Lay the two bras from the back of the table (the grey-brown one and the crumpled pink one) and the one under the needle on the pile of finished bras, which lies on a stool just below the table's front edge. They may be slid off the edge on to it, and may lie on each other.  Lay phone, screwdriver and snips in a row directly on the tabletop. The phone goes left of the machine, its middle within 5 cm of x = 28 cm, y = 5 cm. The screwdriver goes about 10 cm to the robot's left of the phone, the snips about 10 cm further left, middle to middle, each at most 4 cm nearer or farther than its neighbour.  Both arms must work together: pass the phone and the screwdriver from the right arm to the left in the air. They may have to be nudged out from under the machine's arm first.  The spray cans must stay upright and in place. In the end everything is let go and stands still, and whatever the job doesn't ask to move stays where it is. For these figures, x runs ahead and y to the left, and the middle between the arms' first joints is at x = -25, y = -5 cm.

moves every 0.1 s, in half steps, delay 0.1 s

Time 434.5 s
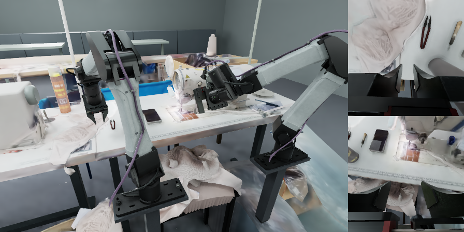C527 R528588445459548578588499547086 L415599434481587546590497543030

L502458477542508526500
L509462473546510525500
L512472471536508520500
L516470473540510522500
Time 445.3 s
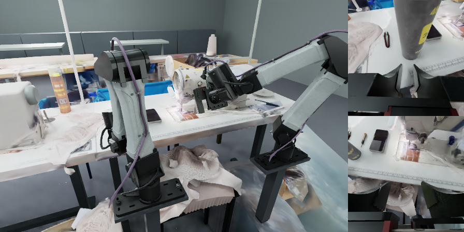C527 R528588445459548578588499547086 L446608428494523597600500506030

L521522477490506495500
L521522477490506495500
L518520479492506495500
L511514488495504496500
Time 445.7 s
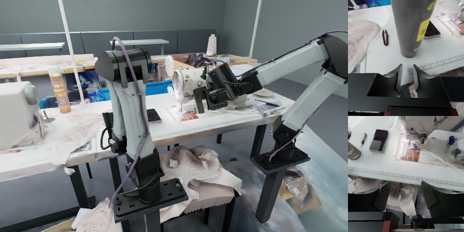C527 R528588445459548578588499547086 L447609427495526597600499505030

L506508494
L503504498
hold
hold
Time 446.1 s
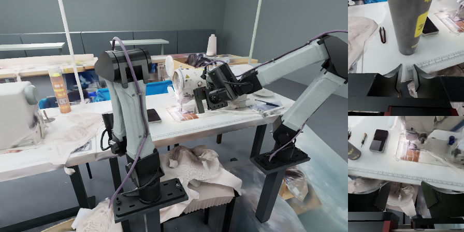C527 R528588445459548578588499547086 L448610425497527596600498503030

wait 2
L497498499
L496496498498498501500
L494492494497496499500
L490484492496494500500
L484480486494492499500
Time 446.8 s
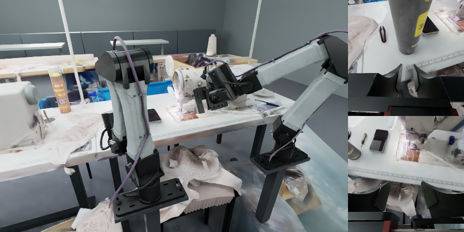C527 R528588445459548578588499547086 L448609425497528596600498504030

L481480481490490499500
L475478475486486497500
L472474475483484496500
L466464472478480495500
